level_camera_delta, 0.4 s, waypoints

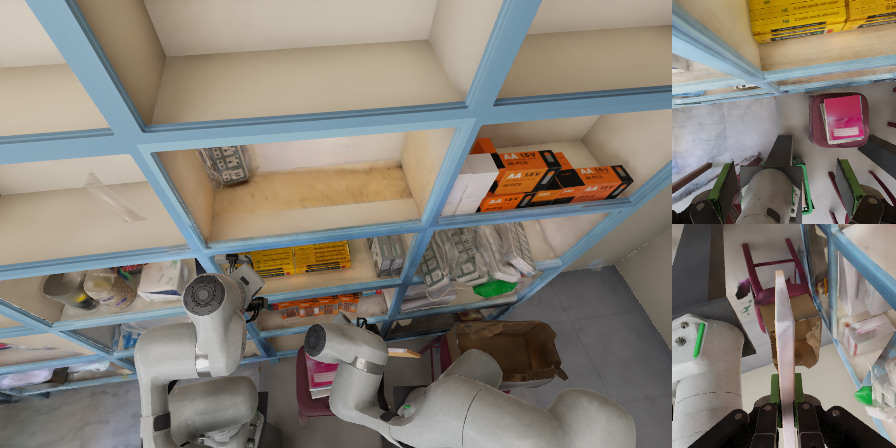R 149 1049 259, 54 83 14, 7 -22 97, 12. L -239 879 326, -7 95 30, 100 6 6, 88. Camera 1156, 1 83 56, 100 -1 0

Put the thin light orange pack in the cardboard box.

R534438542495504511488 L430496486512504497500
